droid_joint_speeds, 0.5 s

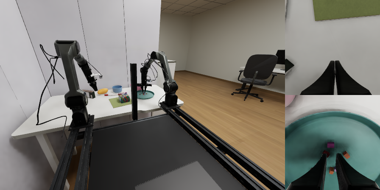R joints 10 120 -76 -2 50 46, 377 -248 32, -2 -1 -100, -59 -81 2, 15. L joints -4 101 -65 -16 60 89, 313 219 135, 0 -25 -97, -100 -6 2, 0. Camera -613 165 442, 85 -34 -39, -37 -93 0

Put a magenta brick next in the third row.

[-0.04, 0.08, -0.13, 0.00, 0.05, -0.05, 0.78, 0.00, 0.00, 0.00, 0.00, 0.00, 0.00, 1.00]
